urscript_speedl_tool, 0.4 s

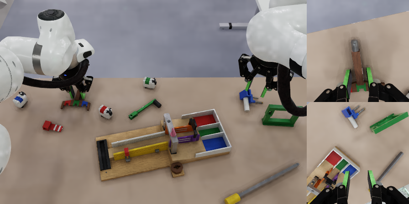R 284 621 535, -1 100 -1, 85 0 -53, 40. L -271 819 680, 0 100 3, 100 0 -8, 34. Camera 836, 0 79 62, 100 0 0

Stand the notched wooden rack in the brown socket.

speedl(in_tool([0.000, 0.000, 0.000, 0.00, 0.00, 0.00]), a=5) # right
rq_move(138) # right
speedl(in_tool([0.000, 0.000, 0.004, -0.01, 0.02, -0.01]), a=5) # left
rq_move(255) # left
